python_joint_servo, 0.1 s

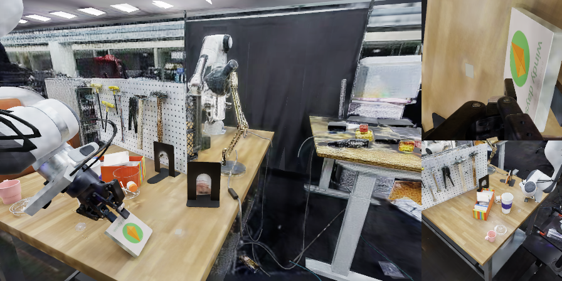R joints 7 14 -2 -151 -96 145 69, 420 -53 73, 31 -56 -77, -33 70 -64, 33. Camera 120 -478 438, 84 45 -30, 47 -88 3
arm.servo_j([0.116, 0.248, -0.037, -2.632, -1.681, 2.534, 1.197])
arm.gripper.move(0.033)

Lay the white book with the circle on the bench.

arm.servo_j([0.124, 0.319, -0.034, -2.604, -1.756, 2.525, 1.294])
arm.gripper.move(0.043)
